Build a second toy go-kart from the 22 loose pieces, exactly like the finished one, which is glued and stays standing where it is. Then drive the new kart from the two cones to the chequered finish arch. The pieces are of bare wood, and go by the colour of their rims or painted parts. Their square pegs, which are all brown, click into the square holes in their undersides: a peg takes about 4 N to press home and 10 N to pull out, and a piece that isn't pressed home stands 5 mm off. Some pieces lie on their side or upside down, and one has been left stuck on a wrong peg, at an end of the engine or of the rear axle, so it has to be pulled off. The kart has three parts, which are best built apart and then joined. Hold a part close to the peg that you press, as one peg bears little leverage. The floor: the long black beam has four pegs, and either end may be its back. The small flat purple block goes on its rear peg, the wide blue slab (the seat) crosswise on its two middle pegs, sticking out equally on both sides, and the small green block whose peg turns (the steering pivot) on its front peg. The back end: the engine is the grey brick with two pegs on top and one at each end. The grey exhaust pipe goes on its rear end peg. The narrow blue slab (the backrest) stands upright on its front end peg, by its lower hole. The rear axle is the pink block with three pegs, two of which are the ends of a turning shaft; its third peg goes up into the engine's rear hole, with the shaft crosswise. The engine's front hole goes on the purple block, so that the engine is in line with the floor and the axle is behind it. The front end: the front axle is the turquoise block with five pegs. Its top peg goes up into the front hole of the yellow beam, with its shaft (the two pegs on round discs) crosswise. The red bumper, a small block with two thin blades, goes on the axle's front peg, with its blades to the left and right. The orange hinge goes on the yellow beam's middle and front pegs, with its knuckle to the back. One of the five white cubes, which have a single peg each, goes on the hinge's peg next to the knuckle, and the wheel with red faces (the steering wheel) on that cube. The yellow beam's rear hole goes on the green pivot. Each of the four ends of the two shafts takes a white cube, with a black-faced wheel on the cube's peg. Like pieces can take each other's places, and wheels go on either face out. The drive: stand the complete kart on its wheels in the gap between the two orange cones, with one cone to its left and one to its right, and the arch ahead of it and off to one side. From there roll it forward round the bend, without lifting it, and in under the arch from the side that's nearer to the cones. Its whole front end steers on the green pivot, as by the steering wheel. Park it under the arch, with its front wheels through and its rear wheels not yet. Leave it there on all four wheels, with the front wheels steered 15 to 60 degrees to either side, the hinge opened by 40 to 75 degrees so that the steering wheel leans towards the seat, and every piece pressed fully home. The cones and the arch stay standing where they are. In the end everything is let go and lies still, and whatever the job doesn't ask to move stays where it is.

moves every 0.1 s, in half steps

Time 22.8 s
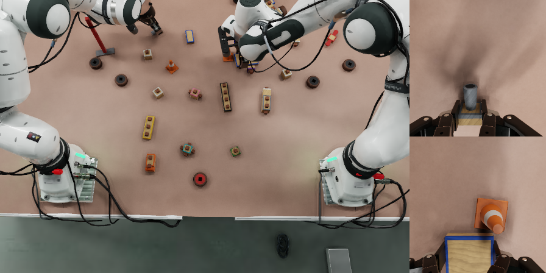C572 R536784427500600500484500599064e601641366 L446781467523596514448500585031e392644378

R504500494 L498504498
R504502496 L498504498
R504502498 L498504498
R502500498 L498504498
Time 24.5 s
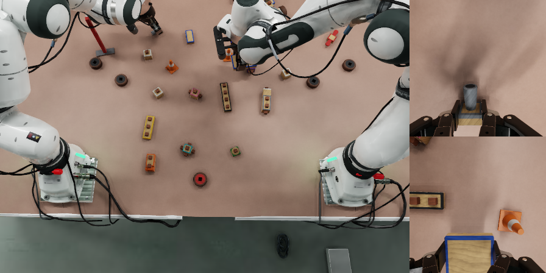C572 R529767412500600501485499599064e604629354 L446781467523596514448500585031e392644378

R447456347496506500490 L498504498
R456460367496504502490 L498504498
R460462383496504502490 L498504498
R468478409496504502490 L498504498
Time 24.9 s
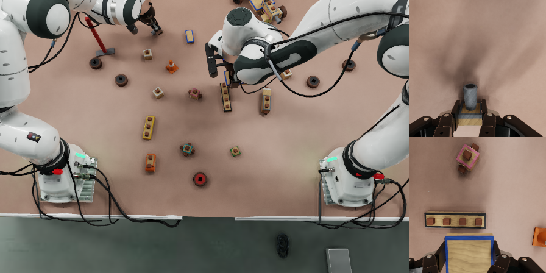C572 R522762392500600501486499599064e604624345 L446781467523596514448500585031e392644378

R473492426496504502490 L498504498
R479518452 L498504498
R483538472496504502490 L498504498
R484542486 L498504498
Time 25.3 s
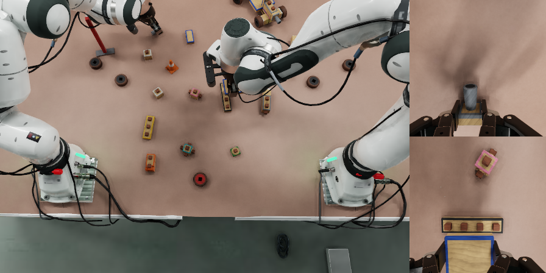C572 R521763384500600500487500599064e603623342 L446781467523596514448500585031e392644378

R484544496 L498504498
R480534502 L498504498
R480524504 L498504498
R478516504 L498504498
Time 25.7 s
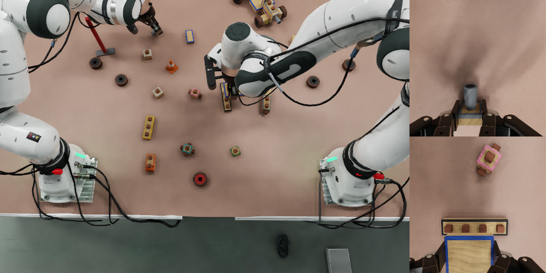C572 R522767383500600499488501599064e602625344 L446781467523596514448500585031e392644378

R478510504 L498504498
R478508504 L498504498
R478508506 L498504498
R480508506 L498504498
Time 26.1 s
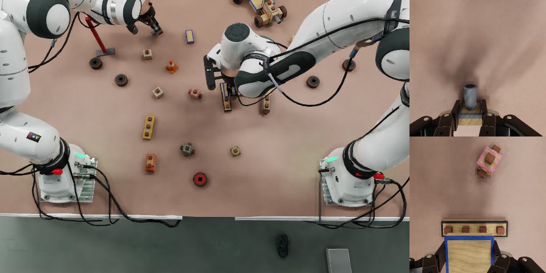C572 R521767383499600500488500599064e602625344 L446781467523596514448500585031e392644378

R484508506 L498504498
R488506504 L498504498
R494504502 L498504498
L498504498
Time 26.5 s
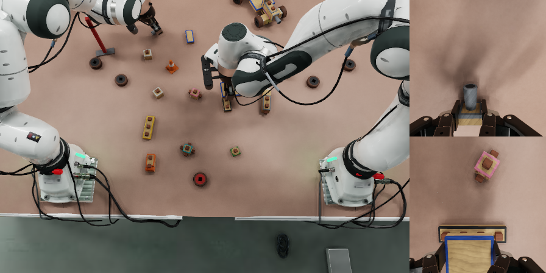C572 R519768384499600499488501599064e600626346 L446781467523596514448500585031e392644378

L498504498
R504496500 L498504498
R504496500 L498504498
R504496500 L498504498
R504496500 L498504498
R504496500 L498504498
R504496500 L498504498
R504496500 L498504498
R504496500 L498504498
R504496500 L498504498
R504496498 L498504498
R504496500 L498504498
R504496498 L498504498
R504498498 L498504498
